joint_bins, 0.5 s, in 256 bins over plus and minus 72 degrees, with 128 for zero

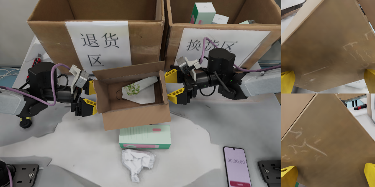R joints 42 111 56 39 -54 0, 257 -68 148, -12 98 -17, 97 8 -24, 80. L joints -33 94 33 38 55 -1, 230 167 129, -1 -97 -23, -94 -7 33, 84. Camera -71 31 631, 53 -1 -85, -1 -100 0

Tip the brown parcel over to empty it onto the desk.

127 142 138 124 118 153 215 132 142 128 136 139 101 227
